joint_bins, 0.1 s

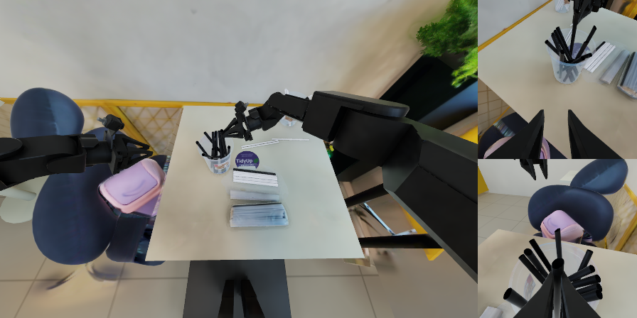R joints -62 8 87 -39 -22 63 -37, 577 66 214, -26 92 -30, 96 28 -1, 7. L joints 26 -77 -56 105 59 -21 -12, 467 292 264, 47 -62 -63, -79 -61 0, 26. Torso joints 0. Base. Camera 219 25 654, 50 -2 -87, 0 -100 3

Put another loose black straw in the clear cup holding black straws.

128 128 128 128 128 128 128 49 128 128 128 128 128 128 128 67 128 128 128 128
